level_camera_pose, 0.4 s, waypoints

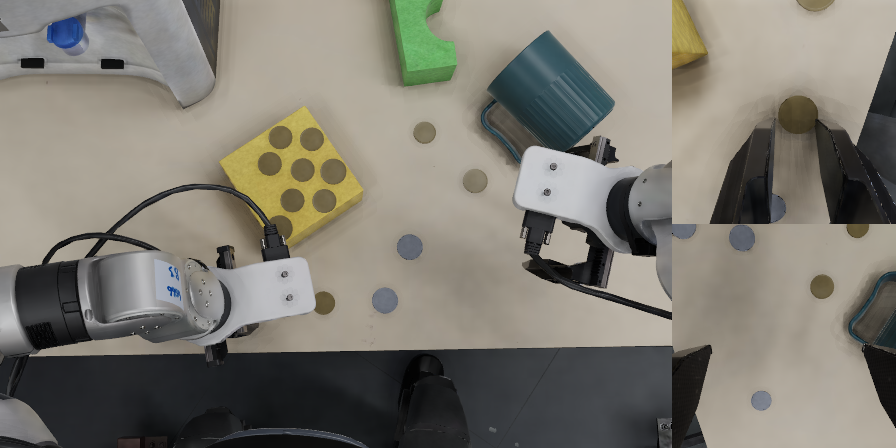R 178 750 130, -42 90 11, 26 1 97, 84. L -84 837 56, 24 97 3, 19 -2 -98, 22. Camera 852, 0 99 16, 100 0 0
R544687282458590511526501597084 L479709264524597503519498402022

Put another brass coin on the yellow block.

R545687282459590511526500597085 L478696276525597506525499403011
